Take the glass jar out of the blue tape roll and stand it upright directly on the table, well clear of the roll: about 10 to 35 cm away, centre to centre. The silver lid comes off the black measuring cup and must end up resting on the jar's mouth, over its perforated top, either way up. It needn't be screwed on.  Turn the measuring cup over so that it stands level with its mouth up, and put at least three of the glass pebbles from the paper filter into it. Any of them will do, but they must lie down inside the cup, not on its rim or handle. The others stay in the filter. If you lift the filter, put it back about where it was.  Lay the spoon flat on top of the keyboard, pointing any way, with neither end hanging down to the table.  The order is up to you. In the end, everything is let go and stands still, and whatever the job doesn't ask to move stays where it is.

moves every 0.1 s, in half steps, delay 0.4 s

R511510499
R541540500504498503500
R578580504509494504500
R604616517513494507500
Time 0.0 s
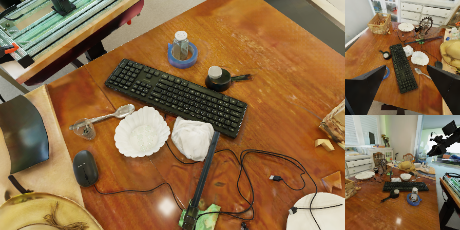C564 R468573367556565448433498426085

R613642537512494509500
R609658558510492510500
R591660573508492509500
R570644575507494508500
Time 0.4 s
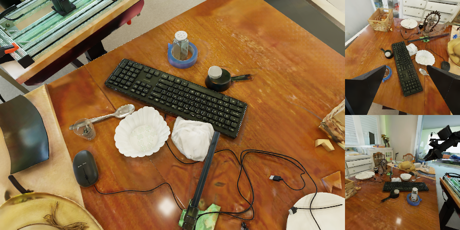C564 R478585368555568453435500424085

R544612567504494507500
R522568543503496505500
R507528517
R503504501
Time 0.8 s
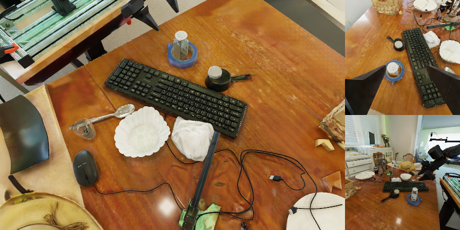C564 R498616380553575460440500420085

hold
hold
hold
hold
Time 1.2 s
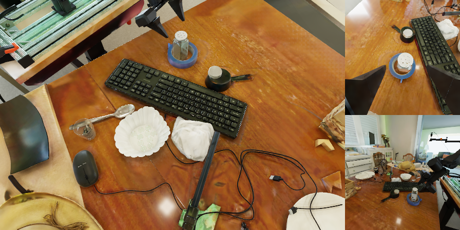C564 R502628388551577463442499419085

R507510496
R510520494
R515526494
R517524493
R512520493
R509522495499500498494
R509526495500500500494
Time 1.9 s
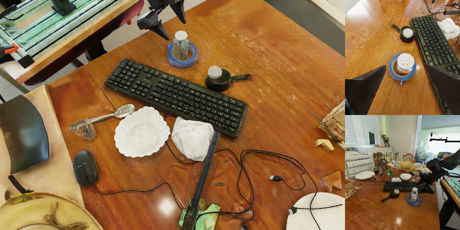C564 R503630387551577462441499419085

R507530496500500500488
R507526496500500500488
R505516497500500500490
R503508498
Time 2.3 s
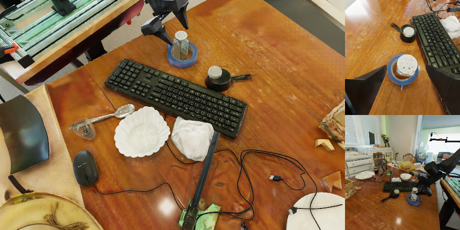C564 R505635386551577462441500419079

R503504498
R503502498500500500494
R502502499500498500494
R500500500500498500488
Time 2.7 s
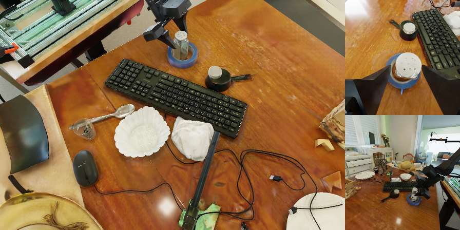C564 R506639385551577462441500419064

R500500500500500500488
R501500502500500500488
R501500502500500500488
R500502500500500500494
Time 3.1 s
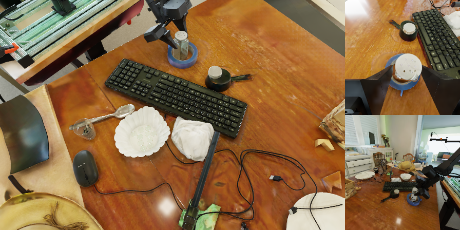C564 R507640384551577462441499419053

R500500500500500500488
R500500500500500500494
R500500500500500500494
R501488502500500500494
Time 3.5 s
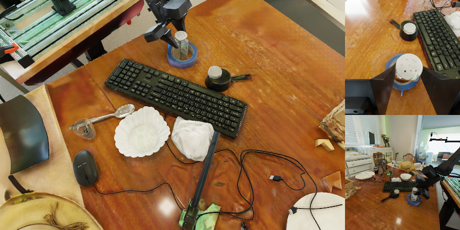C564 R507640385551577462441499419043

R501476502500500500504
R503468501
R504466500
R504468500
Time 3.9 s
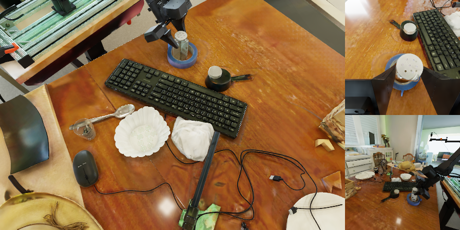C564 R507640385551577462441499419042

R505466502
R503468501
R502478499
R502490499
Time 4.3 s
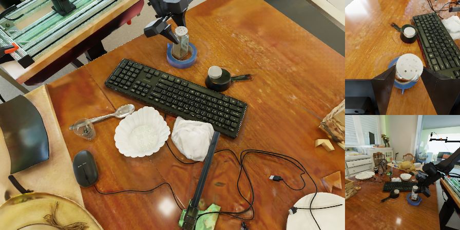C564 R507635385551578462441499419042

R502496499
R501496497
R501496497
R501496497
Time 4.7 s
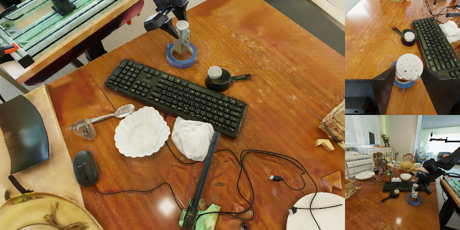C564 R508630385551577462441499419042

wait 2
R519498510502494499500
R563498534500476500500
R611502566500456500500
R639508596500442500500
R638512611500442500500
R613514604497448499500
R572510572499466498500
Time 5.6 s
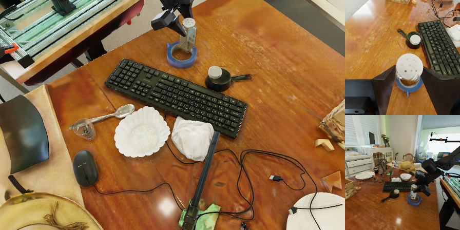C564 R516629389555577468449500414042

R530506529499486498500
R504502503
hold
hold
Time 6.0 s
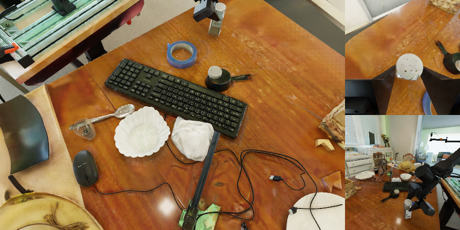C564 R540632410563577490485500401042

hold
hold
R499514498
R500524500
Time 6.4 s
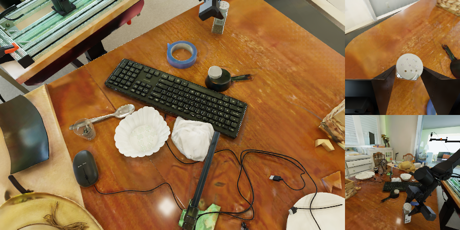C564 R542633412563577492488500401042

R500530500
R500530500
R502522499
R502516499
R500510500500500500517
R499504503500500500517
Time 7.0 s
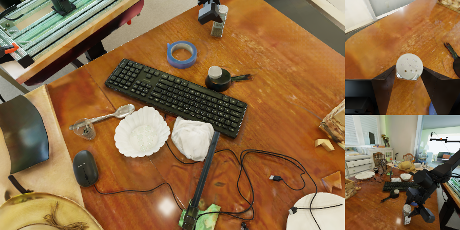C564 R542637412563577492488500401042

R500502500501500502511
hold
hold
hold
